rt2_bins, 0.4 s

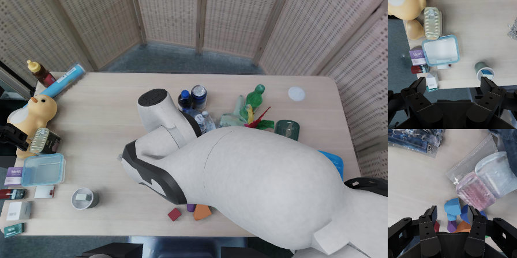R 342 19 91, -30 -14 -94, 40 -92 1, 49. L 348 447 280, -17 0 -98, -3 -100 0, 85. Camera 192 -26 854, 36 -1 -93, 3 -100 2

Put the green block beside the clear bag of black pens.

0 99 72 125 129 121 34 109 128 128 128 128 128 128 0
